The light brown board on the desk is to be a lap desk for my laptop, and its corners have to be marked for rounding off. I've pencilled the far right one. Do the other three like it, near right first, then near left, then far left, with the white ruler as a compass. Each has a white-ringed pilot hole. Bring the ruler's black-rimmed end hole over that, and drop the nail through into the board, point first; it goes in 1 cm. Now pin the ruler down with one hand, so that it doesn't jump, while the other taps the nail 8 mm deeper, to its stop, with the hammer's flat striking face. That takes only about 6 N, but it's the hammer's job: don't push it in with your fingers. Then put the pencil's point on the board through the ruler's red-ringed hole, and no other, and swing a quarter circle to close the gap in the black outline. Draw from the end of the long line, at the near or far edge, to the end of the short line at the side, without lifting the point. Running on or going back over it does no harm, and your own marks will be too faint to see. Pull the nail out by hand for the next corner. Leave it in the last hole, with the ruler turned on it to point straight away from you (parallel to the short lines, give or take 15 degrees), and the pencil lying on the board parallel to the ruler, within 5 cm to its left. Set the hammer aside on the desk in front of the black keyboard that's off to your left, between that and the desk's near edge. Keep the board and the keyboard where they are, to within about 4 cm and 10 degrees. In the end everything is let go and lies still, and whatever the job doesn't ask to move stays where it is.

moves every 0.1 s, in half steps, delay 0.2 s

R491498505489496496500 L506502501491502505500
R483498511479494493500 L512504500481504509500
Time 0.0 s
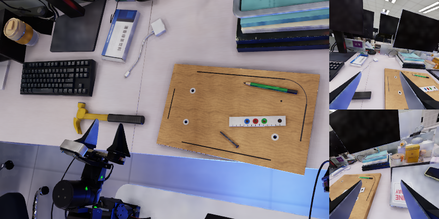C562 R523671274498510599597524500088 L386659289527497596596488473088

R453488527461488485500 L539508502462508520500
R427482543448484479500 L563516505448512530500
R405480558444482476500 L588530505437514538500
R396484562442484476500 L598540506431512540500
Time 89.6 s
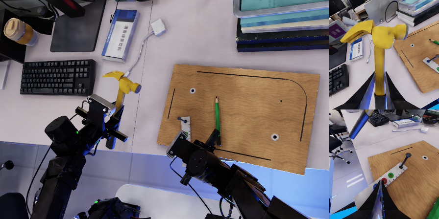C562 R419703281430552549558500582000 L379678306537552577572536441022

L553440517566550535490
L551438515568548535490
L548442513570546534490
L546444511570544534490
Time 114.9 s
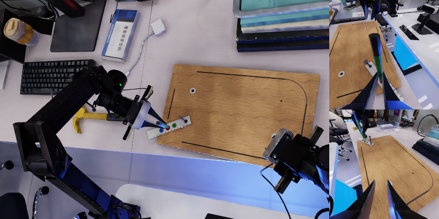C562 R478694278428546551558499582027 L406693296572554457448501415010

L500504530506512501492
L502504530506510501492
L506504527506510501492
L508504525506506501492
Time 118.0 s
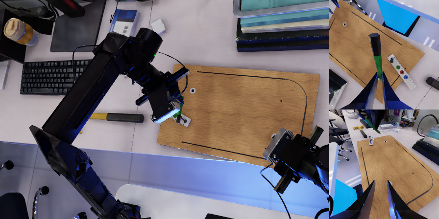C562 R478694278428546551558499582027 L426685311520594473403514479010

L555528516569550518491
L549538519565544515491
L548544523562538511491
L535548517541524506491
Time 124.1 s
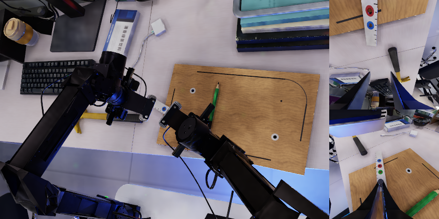C562 R418697299436556553564500577004 L379685315479597507454496411046

R502460502
R502458502
R525460521502506500497
R548462537502512500497
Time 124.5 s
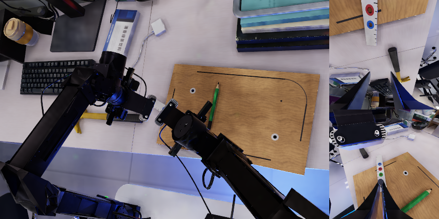C562 R418690299436556553564500577004 L379685315479597507454496411046

R578474561502522500497 L502498500
R596482575502528502497 L504498499
R607494581500530500497 L527492490
R607496581500530502497 L548486481
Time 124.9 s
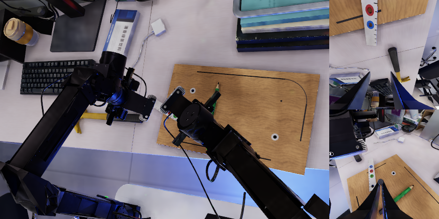C562 R430686308443556560572500569004 L379685315478597507454496411046

R604496578502530502497 L578492468
R602496578502530502497 L595498462500498498500
R598496579502534502497 L599518461
R594498577502538502497 L592534462
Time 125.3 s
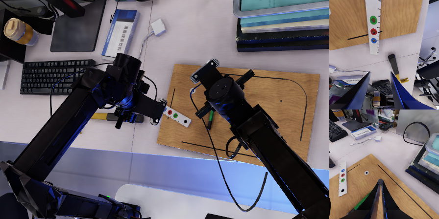C562 R451686324456556570585500553004 L392683310478597508452496412046

R571500556502536502497 L563538475
R548500535500530500497 L540532486
R518498515500516502497 L518518495
R509498507500506502497 L506510499
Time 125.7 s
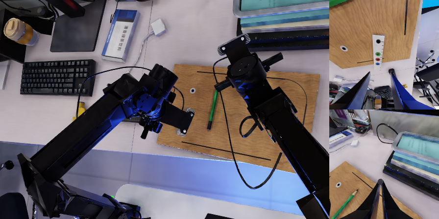C562 R465686335473555579595500533004 L405689304478597507453496412046

R504500501 L502504502
hold
hold
L503514506498512500500
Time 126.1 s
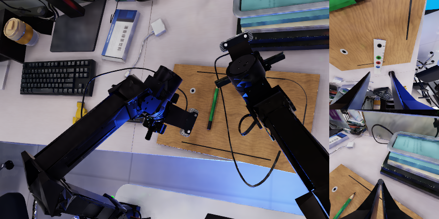C562 R466686336475555580595500530004 L406690304478597507454496411046

L506524511500526500500
L506544511500526500500
L506558511500518500500
L503544508500508500500
L503524506
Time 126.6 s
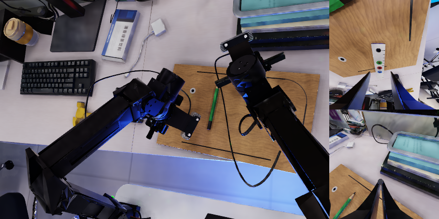C562 R466686336475555580595500530004 L407697305479597509444496417046

L503508504
L500504502
hold
hold
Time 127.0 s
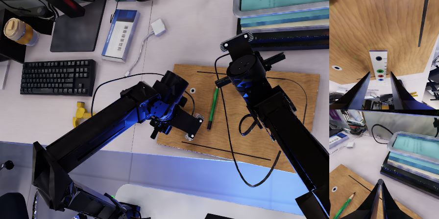C562 R466686336474555580595501530004 L407700306480597510443496418046

hold
L500502500500502500467
L500502500500502500467
L500502502500502500479
L500502502500500500488
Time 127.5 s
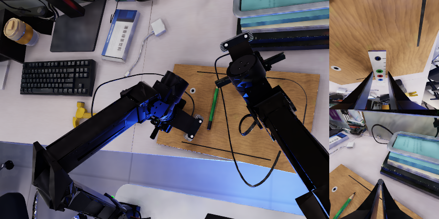C562 R466686336474555580595501530004 L407700306480597510442496418026

L503498504500502498488
L503492504500502498487
L512476514498520498490
L522462523495538497490
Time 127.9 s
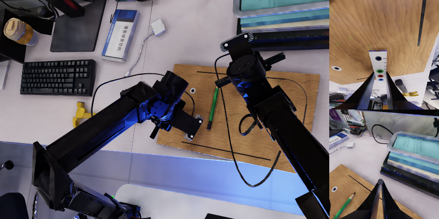C562 R466686336474555580595501530004 L407700306480598510442496419026

L529460534492564497490
L534466539490580497490
L539476547492590499490
L544484550496592499490
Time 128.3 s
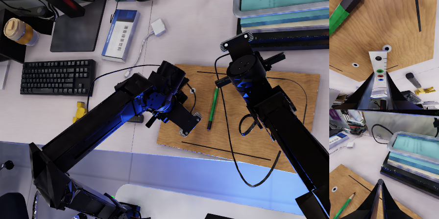C562 R466686336474555580595501530004 L413694314487598513418496442026

L546492554500594500490
L549496556504594499490
L546502554506592501490
L544506550508592501490
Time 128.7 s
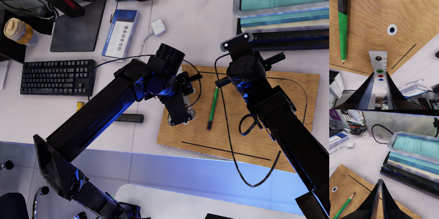C562 R466686336474555580595501530004 L423693325496599516400497495026

L536516541510576501490
L532524536510560501490
L522522523506534499490
L512518514504516499490
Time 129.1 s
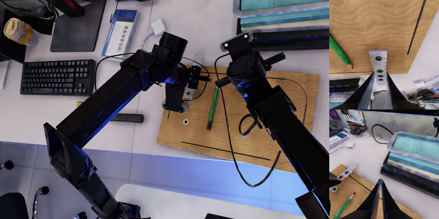C562 R466686336474555580595501530004 L430697333504598520409496541026

L507508505
L504504501
hold
hold
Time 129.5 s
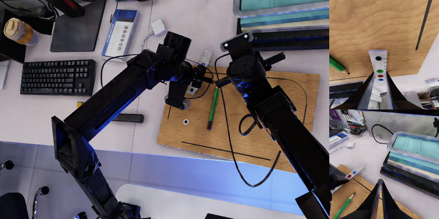C562 R466686336474555580595501530004 L432700335506597522412495547026

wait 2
L502498500500500500522
L502498500500500500522
L502494498500500500515
L498492498
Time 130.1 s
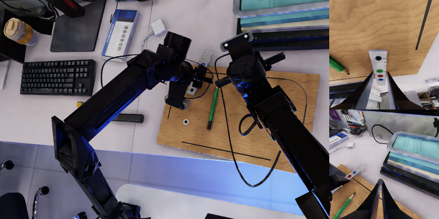C562 R466686336474555580595501530004 L432700335506597522412495547045

L482472488496494499500
L469452478493490495500
L453446467482472486500
L446456461472454478500
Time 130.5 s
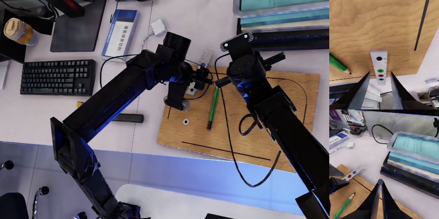C562 R466686336474555580595501530004 L430697333507598520411497546046

L445474454460438474500
L447482455455430470500
R481500495500494498497 L449488455453426468500
R464500489500488498497 L453490454451424469500
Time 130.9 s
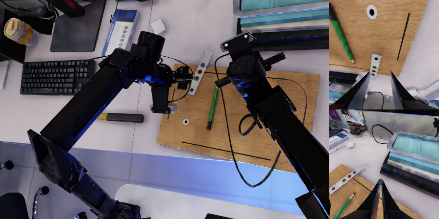C562 R466686336474555580595501530004 L418692327517598504402517512046

R426500477500474500497 L455490458451424469500
R394504465500464500497 L457492458451426471500
R375510458500460498497 L462492461449426471500
R371512458500462498497 L466492464449426469500
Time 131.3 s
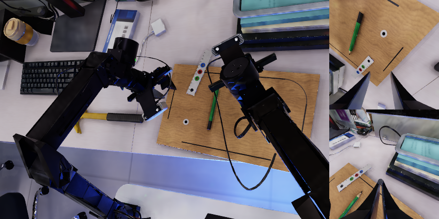C562 R455685332464554576591501542004 L407692320537592489413530460046

R379520461500466498497 L473492470447426467500
R385528460499466496497 L478490473447428467500
R417532470497476496497 L485490480447430469500
R444528480498484498497 L491490483447434469500
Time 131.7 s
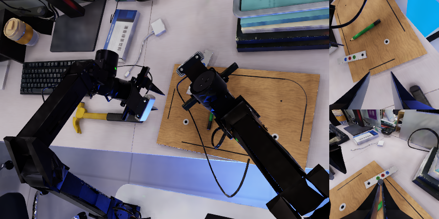C562 R431688325448554566579500562004 L399694314559580485447524419046

R475520492500494498497 L499490490458448474500
R492510499 L501490496469462480500
R499504504 L504492499482480488500
R498504502 L504492499491490491500
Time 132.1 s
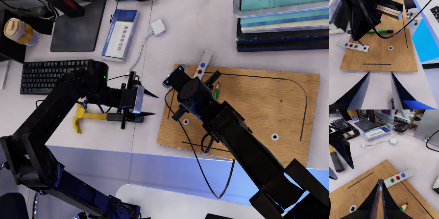C562 R424691322444555562574501567004 L397694310573567488479506402046

R498504502 L504494499495496495500
R500504502 L504492499497498494500
L502494500
L502494500
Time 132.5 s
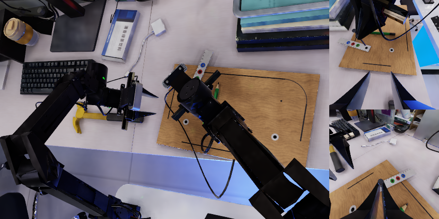C562 R424691322444554562574500567004 L397694310575566489482503402046

L502494500
L502496500
hold
hold
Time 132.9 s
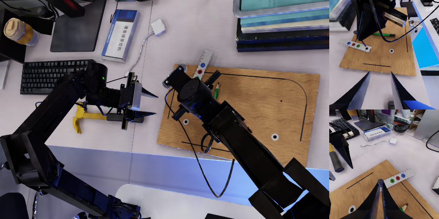C562 R424691322444555562574500567004 L397694310576564489483503402046

hold
R498504500
R498508500500498502497
R498508498
R497508496
R499510496
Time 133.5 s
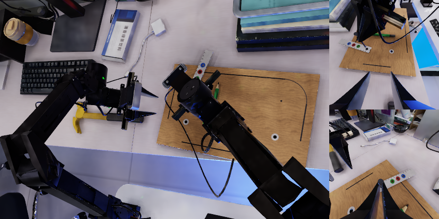C562 R424692323443554563574500567004 L398694310576564489483503402046

R501508496
R501506496
R499504496
R499502496
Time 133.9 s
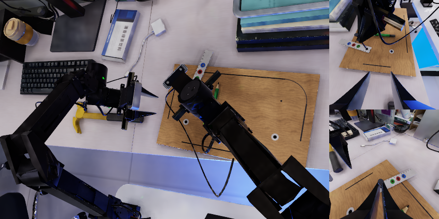C562 R424692323443554563574500567004 L398694310576564488483503402046

R499504496
R499504496
hold
hold
hold
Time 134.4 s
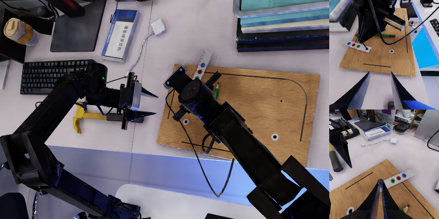C562 R424693322443554562574500567004 L397694310576564489483503402046

hold
R500502500
R500504500
R500508500
R500512500
R502514500
R502512500
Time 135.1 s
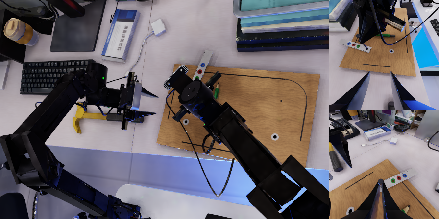C562 R424694322443554562574500568004 L397694310576564489483503402046

R500512500
R500512498
R500510500
R500506500
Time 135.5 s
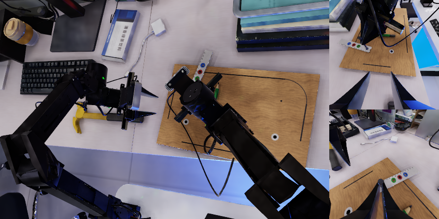C562 R424696322443554562574500568004 L397694310576564489483503402046

R500504500
hold
hold
R500502500500500500517 L494494501495492505510
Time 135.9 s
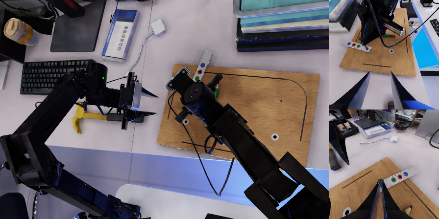C562 R424696322443554562574500568004 L397694310576564489483503402046

R500502500500500500517 L488488500487486508511
R502502500500500500512 L474482500473468520506
R506500497 L464482499462454530500
R518496497496502503500 L453486499455440535500
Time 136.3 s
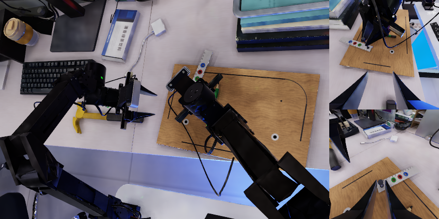C562 R424696322443554562574500568019 L396692310575566490492494401056

R530490498493506505500 L447490498453432535500
R532482511476518514500 L441492499453428535500
R530484524458528520500 L435494499457426537500
R523492531441538527500 L429496498461422536500
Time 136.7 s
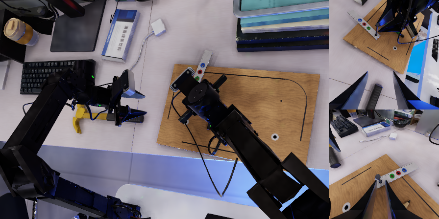C562 R427697321443555561575504566019 L389688308564577496527472408056

R517500536433546528500 L427496499463420534500
R513516532427552527500 L425496501468418533500
R512522529427554527500 L421496501470418533500
R510520525429558525500 L419496500474416532500
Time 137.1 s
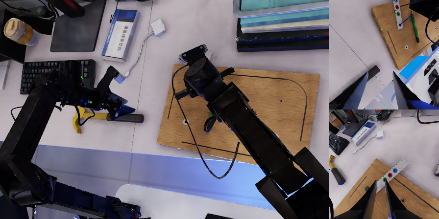C562 R431694331449567554586539534019 L376686307546589503576462447056

R507518521429560523500 L419500500478414531500
R508520513432560520500 L421500499482414531500
R510522503434560518500 L422500503487412532500
R510520497449548511500 L422502503490412532500
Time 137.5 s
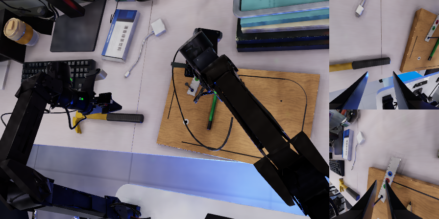C562 R431696337454579541581556483019 L365686306527596507596473498056

R509514491463534507500 L422502505494412531500
R507508491478518503500 L428504504498410531500
R503504490488508502500 L432506502500410530500
R503502493 L436508501505410532500
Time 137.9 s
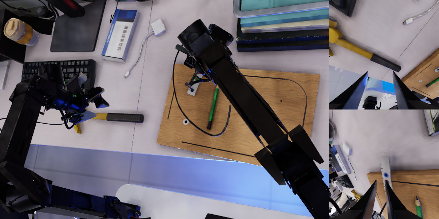C562 R432698338458585532570553452019 L355686306506599509586490550056

R501500496 L440508503509410531500
R503500495 L444512502513412531500
R503500495 L448514504515418530500
R501500496 L458512504512438525500
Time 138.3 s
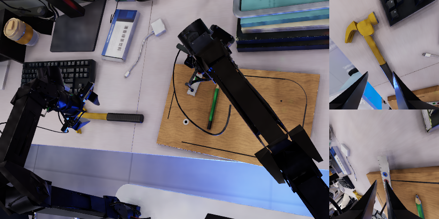C562 R432698337458585531569552451019 L347690307485599509549499587056

L466512505509458519500
L478508501506478513500
L484502500501490510500
L486496502501496508500
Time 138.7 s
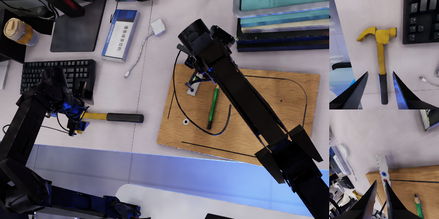C562 R432699337458586531569552450019 L343693308475596508522498598056

L486496502501498508500
L486496500499498508500
R500496500 L488496500499500508500
L490496499501500506500
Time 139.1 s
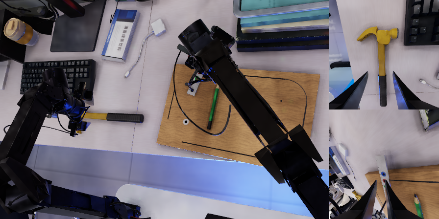C562 R432699337459586530570551450019 L343693309474596508521498598056

L494498501
hold
hold
hold
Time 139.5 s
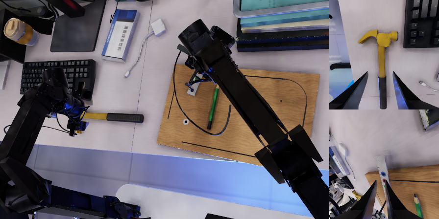C562 R432699337458586530570552450019 L342693309472596508520498598056

hold
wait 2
R500502500500500500481 L498518502
R500504500500500500481 L498534502
R498512502500500500493 L499558504498498500500
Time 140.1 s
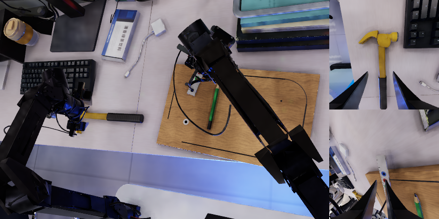C562 R432699337458586530570552450007 L342693309471595508521498598056

R498520502 L497572507
R499522504 L497556507
R498522502 L499534506
R497510505 L499516506
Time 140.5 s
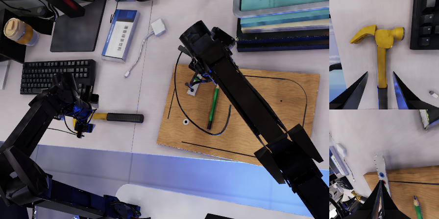C562 R432702336459586530570551449000 L341704309471596506520499598056

R497510505 L500510502
R498506502 L502504500
R498506502 L502504500
R498506502 L502504500
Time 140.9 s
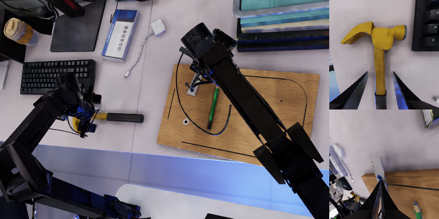C562 R432703337458586530570552450000 L341706310471595508520498598056

R500506502 L502504500
R500506502
R500506502
R500506502
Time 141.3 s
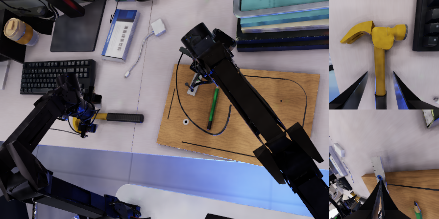C562 R432703337458586531569552450000 L341706309471595507520499598056

R500506500
R500506500
R500504500
R502504498
R502504498
R502504500
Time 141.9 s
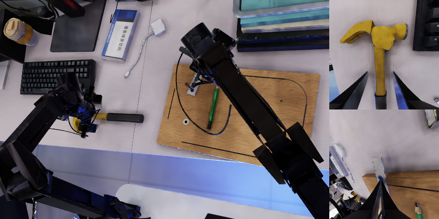C562 R432703337458585531569552450000 L341706309471595507520499598056

R502504498
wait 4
L500500500500500500460
L500500500500500500460
L500500500500500500460
L500500500500500500478
L500500500500500500479
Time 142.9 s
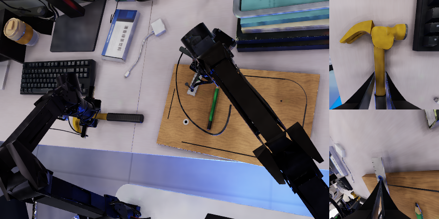C562 R432703337458585531569552450000 L341706309471595507520499598022

L500500500500500500479
L500500500500500500479
hold
L500486500
L502474500
L510450503506514499490
L516428512512526498490
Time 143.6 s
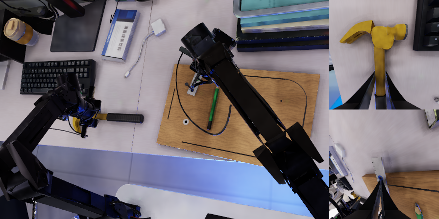C562 R432703337458585531569552450000 L342706309472596505520501598022

L523428521520546497490
L529442520520558497490
L533452521522566499490
L536454525526568500490
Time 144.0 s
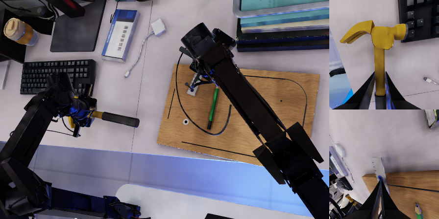C562 R432703337458585531569552450000 L345695309477595518541493591022

L539454531529570504490
L541452534531570506490
L546452536533568507490
L548452537536568509490
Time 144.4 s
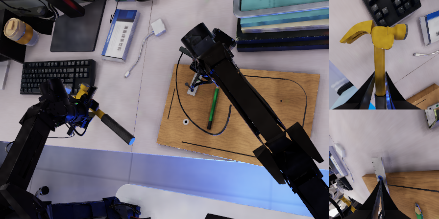C562 R432703337458585531569552450000 L351690309488592537573483566022

L552450539536568513490
L554448541539566515490
L557448542541566516490
L557448542543564518490
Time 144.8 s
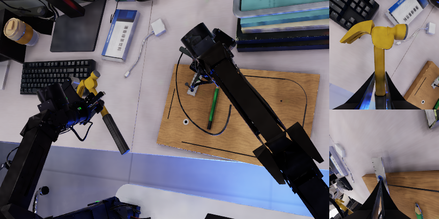C562 R432703337458585531569552450000 L359685312500585552594481530022

L559446542545564520490
L561444542547564519490
L561442544550562521490
L563442543552562523490
